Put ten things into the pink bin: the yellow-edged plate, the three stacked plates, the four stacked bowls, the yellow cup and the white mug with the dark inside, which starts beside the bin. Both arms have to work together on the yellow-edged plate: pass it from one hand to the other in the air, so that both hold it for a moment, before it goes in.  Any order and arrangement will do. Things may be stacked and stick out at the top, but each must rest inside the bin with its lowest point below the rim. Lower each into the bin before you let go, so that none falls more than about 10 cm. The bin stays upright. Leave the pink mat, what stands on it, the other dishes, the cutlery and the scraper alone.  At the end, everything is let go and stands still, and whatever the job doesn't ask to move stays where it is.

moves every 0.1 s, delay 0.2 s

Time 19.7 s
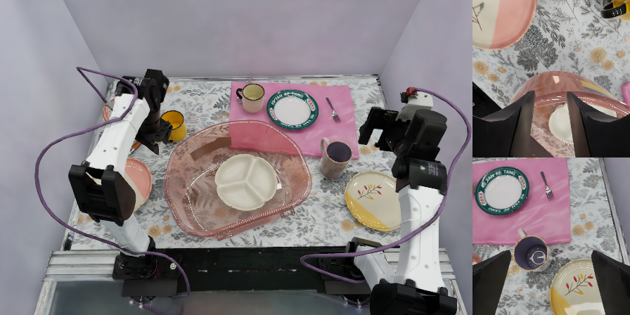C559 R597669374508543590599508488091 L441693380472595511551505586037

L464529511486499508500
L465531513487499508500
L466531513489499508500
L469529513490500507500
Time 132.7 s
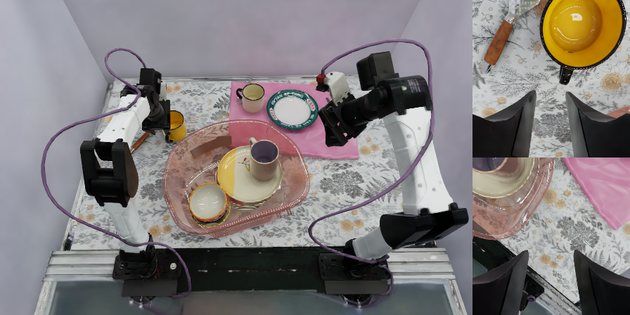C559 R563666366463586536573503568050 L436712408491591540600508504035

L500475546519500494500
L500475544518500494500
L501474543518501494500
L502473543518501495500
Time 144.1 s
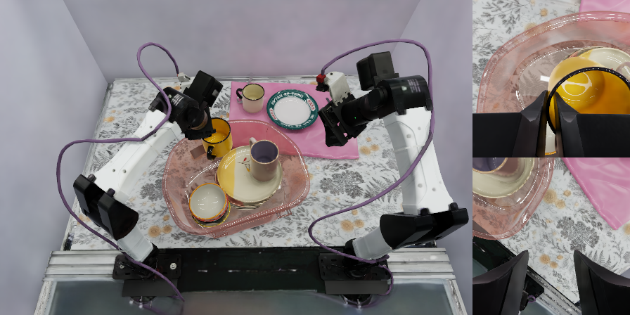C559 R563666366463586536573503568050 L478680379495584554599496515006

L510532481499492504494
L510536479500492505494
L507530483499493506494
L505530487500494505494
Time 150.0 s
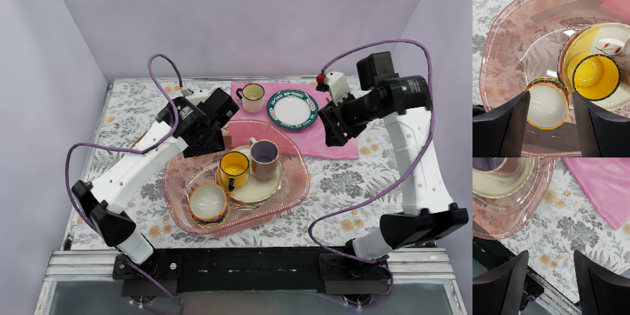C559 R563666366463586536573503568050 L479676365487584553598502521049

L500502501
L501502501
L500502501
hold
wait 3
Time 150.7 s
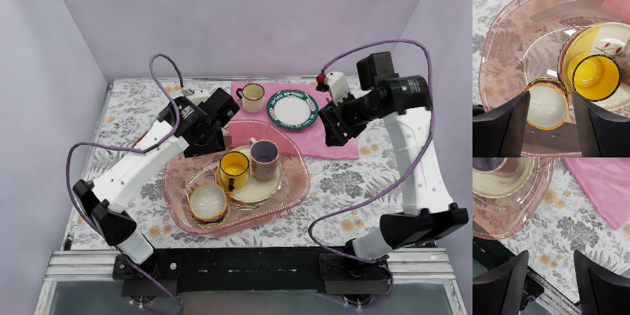C559 R563666366463586536573503568050 L479676365486584552598503521049

hold
hold
hold
hold
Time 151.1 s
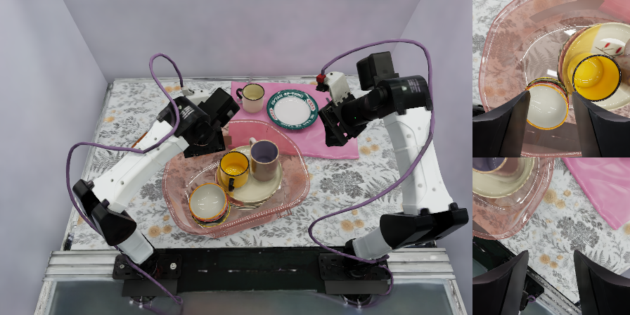C559 R563666366463586536573503568050 L479676365486584552598503521049

hold
hold
hold
hold
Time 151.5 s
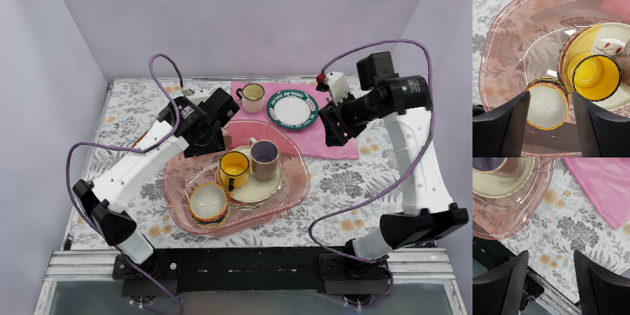C559 R563666366463586536573503568050 L479676365486584552598503521049

hold
hold
hold
hold
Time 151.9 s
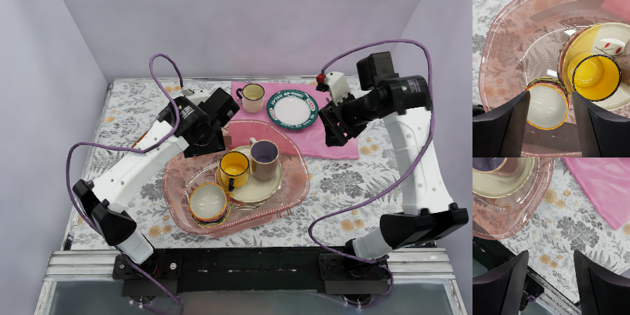C559 R563666366463586536573503568050 L479676365486584552598503521049

done
